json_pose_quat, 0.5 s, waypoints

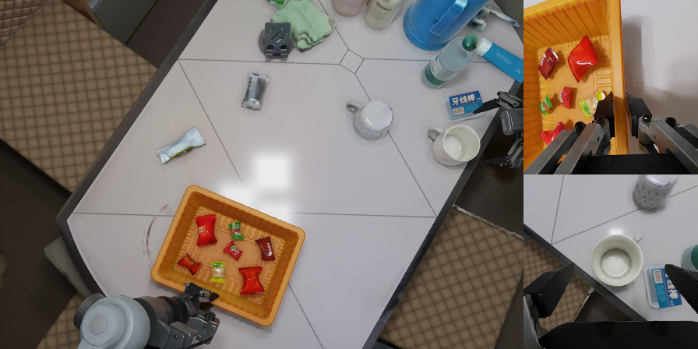R 584 -235 126, -5 46 -88, 100 10 0, 100. L 263 295 81, 6 -39 -92, -90 37 -22, 13. Camera 375 223 1110, 13 -2 -99, 0 -100 2
{"right": {"position": [0.584, -0.235, 0.126], "rotation": [0.178, -0.652, -0.720, -0.161], "gripper": 0.100}, "left": {"position": [0.263, 0.295, 0.081], "rotation": [0.083, 0.531, -0.822, 0.186], "gripper": 0.013}}

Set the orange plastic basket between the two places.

{"right": {"position": [0.584, -0.236, 0.126], "rotation": [0.178, -0.651, -0.720, -0.161]}, "left": {"position": [0.370, 0.225, 0.078], "rotation": [0.083, 0.531, -0.822, 0.185], "gripper": 0.000}}
